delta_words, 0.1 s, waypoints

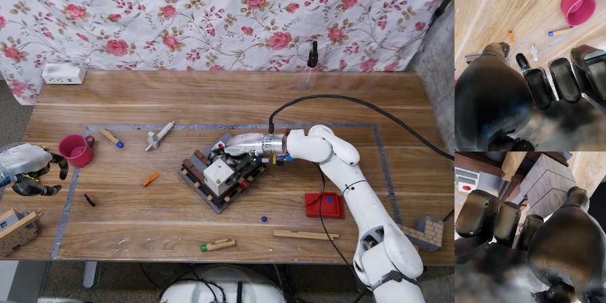R -16 898 430, -51 72 -47, 68 0 -73, 59, tips -4 -138 242, -5 -212 242, 9 -150 145, 31 -152 139, 49 -153 126. L -402 769 346, 26 97 -2, 9 0 100, 15, tips -30 158 223, -29 183 220, -17 159 128, 3 163 122, 21 171 111. Camera 1041, 0 87 49, 100 0 0

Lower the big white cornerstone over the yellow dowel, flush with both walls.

R down 3 tipaway 0 close 44t500500500m500500500 L right 0 tipaway 0 open 1t500501499i500498499
